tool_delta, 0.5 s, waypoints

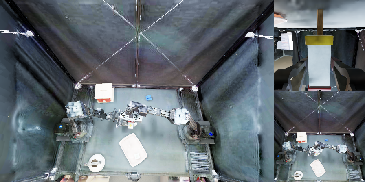R -28 925 184, -3 94 -35, -98 3 18, 36. L -34 1039 242, 98 10 -15, 15 -1 99, 43. Camera 1144, 2 90 44, 100 -2 0

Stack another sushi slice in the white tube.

R464505491500500499464 L500500500500500500457
